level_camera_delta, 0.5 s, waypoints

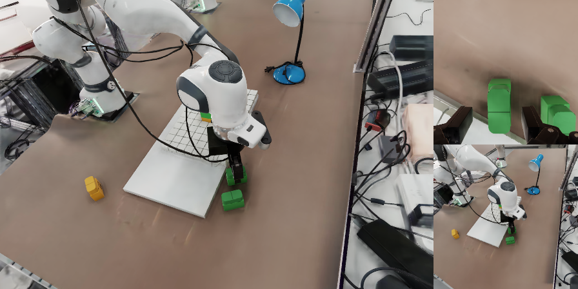R -26 664 463, -1 100 1, 16 1 -99, 59. Camera 722, -9 75 65, 99 12 0

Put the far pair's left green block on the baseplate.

R503520498499500499485
